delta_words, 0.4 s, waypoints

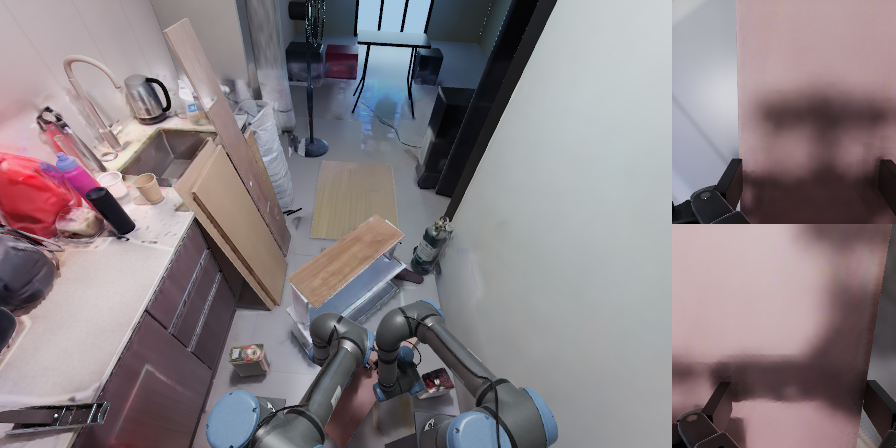R 302 1643 374, -21 97 -8, 73 10 -67, 88. L 197 1642 438, 23 97 7, 74 -12 -67, 88. Camera 1732, 3 75 66, 100 -3 0

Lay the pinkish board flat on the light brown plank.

R right 15 up 101 away 23 tipaway 1 tipleft 1 L right 25 up 100 away 14 tipaway 0 close 1
